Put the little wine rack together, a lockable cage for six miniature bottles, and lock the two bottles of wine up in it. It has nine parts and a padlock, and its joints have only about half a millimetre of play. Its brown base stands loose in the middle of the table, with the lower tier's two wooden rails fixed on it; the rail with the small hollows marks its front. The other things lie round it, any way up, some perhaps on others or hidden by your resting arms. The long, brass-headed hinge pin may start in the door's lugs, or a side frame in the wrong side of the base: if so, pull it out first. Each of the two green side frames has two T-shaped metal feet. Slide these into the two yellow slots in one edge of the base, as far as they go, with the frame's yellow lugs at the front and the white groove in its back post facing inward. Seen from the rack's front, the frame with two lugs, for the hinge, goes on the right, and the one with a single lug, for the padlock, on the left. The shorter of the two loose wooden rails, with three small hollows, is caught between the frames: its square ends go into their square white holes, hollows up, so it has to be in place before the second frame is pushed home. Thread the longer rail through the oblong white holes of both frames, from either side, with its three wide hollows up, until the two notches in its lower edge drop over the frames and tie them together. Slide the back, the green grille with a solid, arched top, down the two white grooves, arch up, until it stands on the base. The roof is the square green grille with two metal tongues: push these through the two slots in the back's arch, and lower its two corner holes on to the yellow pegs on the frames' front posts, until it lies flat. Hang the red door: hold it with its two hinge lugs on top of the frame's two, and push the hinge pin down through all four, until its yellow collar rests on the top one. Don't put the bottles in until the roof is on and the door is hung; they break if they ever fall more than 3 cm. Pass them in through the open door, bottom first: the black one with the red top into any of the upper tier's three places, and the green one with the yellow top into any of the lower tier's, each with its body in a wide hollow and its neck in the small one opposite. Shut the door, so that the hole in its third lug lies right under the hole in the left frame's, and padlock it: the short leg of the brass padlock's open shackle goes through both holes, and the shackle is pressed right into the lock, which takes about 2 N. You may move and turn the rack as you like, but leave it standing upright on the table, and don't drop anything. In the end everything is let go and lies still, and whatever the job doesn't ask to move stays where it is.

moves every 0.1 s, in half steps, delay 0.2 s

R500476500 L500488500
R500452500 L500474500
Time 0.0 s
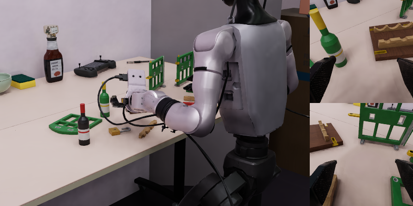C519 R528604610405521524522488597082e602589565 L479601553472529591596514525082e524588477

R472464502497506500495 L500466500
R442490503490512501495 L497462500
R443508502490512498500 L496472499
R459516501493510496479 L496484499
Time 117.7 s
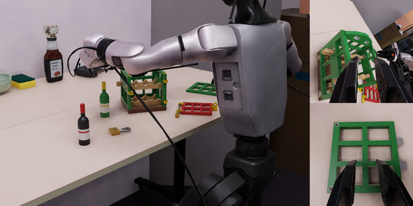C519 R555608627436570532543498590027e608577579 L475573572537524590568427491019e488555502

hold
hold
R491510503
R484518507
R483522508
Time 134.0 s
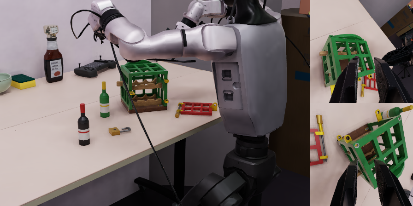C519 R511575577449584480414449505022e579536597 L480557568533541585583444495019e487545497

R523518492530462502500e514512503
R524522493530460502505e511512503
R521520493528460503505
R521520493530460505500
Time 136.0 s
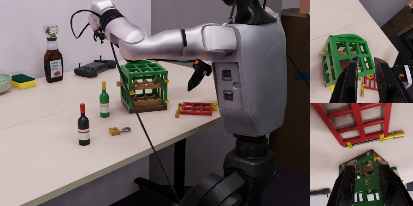C519 R529600573453588503474490404026e585544598 L480557568533541585583444495019e487545497

R510520496511484500500
R511520495510486499500
R516522493507486496500
R516524493507486496500
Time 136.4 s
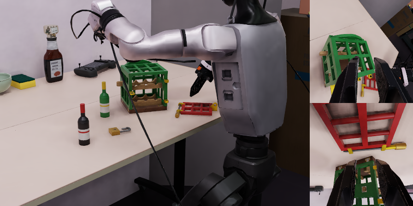C519 R530603573451587505482496402026e586547598 L480557568533541585583444495019e487545497

R516524493507488496500
R513518493504490496500
R513512493501494496500
R511510495500496494500
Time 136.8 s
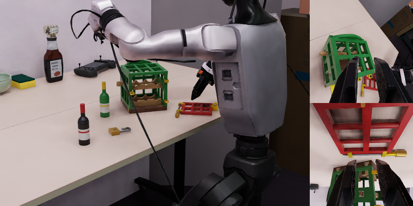C519 R531605573451587506487500401026e586548598 L480557568533541585583444495019e487545497

R511508495
R511508495
R511508495
R509506494
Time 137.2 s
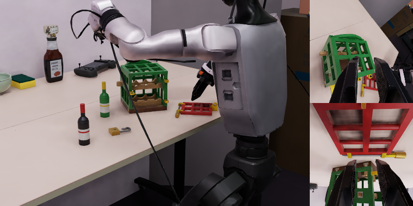C519 R531606573451587506488501401026e585548598 L480557568533541585583444495019e487545497

R507504496
R506504497
R503502497
hold
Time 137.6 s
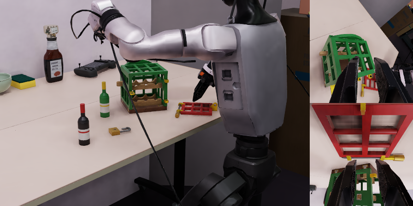C519 R532606572453588506489500401026e585549598 L480557568533541585583444495019e487545497

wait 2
R491512503
R484522504
R483522508501502501500
R484518510
